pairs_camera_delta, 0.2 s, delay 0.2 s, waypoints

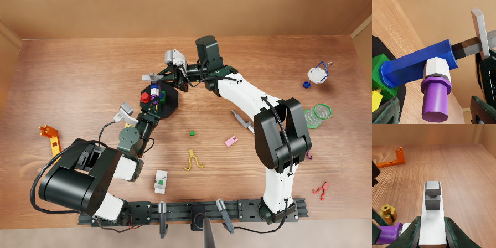R -84 -154 687, -96 8 27, 2 -95 32, 20. L -114 -71 720, 27 -87 42, 38 -30 -87, 64. Camera 785, -1 -32 -95

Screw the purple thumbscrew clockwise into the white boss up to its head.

R: rotation rx=+0.0 ry=+0.0 rz=-0.1 grip=-13 | L: position x=+1 y=-3 z=+0 rotation rx=+0.5 ry=-0.8 rz=+0.5 grip=+1
